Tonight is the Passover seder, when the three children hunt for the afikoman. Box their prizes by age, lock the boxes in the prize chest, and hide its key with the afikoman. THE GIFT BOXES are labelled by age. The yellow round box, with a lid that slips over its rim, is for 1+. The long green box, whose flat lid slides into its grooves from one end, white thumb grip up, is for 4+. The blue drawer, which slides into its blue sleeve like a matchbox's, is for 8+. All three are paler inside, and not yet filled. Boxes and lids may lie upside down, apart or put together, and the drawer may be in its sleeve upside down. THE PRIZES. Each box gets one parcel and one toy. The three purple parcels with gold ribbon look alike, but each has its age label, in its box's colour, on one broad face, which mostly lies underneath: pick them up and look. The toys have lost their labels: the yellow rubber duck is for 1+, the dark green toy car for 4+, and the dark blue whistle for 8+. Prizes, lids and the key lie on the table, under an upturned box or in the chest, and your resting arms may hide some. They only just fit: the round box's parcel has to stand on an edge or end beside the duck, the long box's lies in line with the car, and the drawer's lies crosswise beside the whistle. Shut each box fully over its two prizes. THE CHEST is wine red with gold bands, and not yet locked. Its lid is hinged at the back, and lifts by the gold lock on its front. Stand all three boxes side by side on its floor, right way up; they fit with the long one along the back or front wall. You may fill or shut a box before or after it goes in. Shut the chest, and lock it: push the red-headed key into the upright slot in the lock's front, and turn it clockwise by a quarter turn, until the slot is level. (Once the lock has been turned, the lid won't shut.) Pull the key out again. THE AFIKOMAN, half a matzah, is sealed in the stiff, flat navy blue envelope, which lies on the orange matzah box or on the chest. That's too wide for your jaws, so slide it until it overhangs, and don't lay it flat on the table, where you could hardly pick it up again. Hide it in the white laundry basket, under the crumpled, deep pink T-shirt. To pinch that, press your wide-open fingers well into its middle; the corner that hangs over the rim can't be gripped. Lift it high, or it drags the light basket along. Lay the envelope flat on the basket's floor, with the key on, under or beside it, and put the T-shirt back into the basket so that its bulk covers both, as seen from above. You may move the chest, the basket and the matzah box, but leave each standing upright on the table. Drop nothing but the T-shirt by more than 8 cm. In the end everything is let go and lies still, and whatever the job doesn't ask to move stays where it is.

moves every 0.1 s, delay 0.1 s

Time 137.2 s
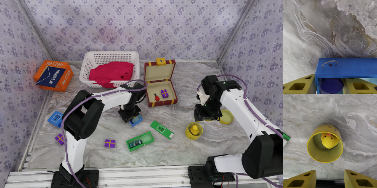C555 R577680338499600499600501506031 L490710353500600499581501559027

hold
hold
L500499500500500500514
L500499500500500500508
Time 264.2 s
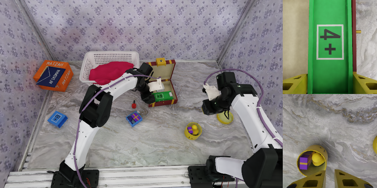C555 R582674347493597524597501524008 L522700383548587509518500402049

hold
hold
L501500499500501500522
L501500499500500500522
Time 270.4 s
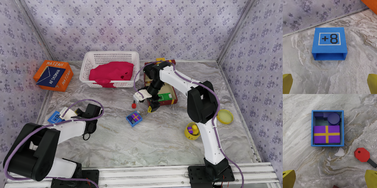C555 R508693364462588471439499579080 L411697343422550537543500590087

R502502498
R502502499
R501503499
R501502500
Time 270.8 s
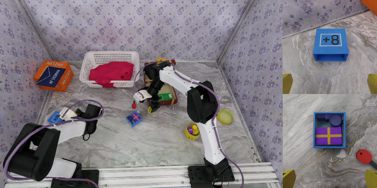C555 R508693363462587470439500579080 L410697343422550537543500590087

hold
hold
hold
hold
L495502509500502499500
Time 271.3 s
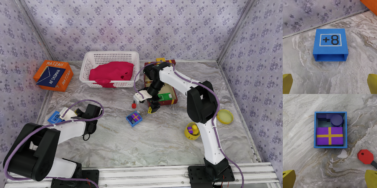C555 R508694363462587469439501579080 L410697343422550537543500590087

L490504517502503499500
L482508519502502499500
L480513518500503499500
L484515515499503498500
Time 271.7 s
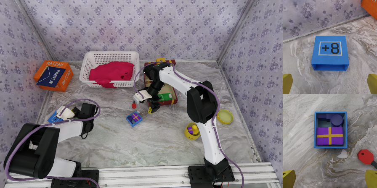C555 R508694363462587469439501579080 L406696345420548537542498591087

L489514512499503497500
L495513512500504497500
L497514510501504497500
L497515509500504497500
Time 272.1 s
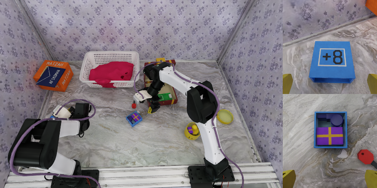C555 R508694363462587469439501579080 L400699347420547536541500591087

L496514510501503497500
L494514509500502497500
L493516507499502497500
L496513505499502496500
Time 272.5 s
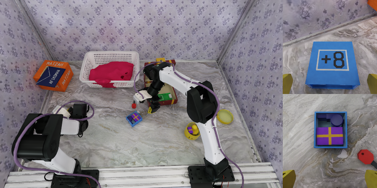C555 R508694363462587469439501579080 L397703348419547535541501591087

L500510505500503496500
L503507506501503496500
L503507505500503497500
L503508503500503497500
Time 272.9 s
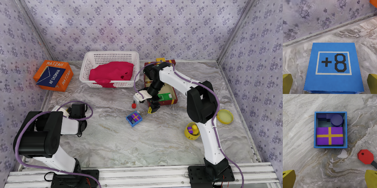C555 R508694363462587469439501579080 L396704349419548535541501591087

L503508503500502497500
L502507502500502497500
L502504502
L501501501
